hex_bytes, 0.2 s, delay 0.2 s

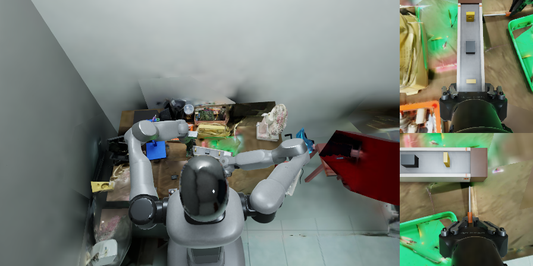R 121 1485 522, 2 99 13, 98 0 -19, 11. L -66 1476 691, 26 96 -5, -19 0 -98, 65. Camera 1502, -2 87 49, 100 2 0

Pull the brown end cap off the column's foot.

8008008007F98017FCB52800800800800800800C4D
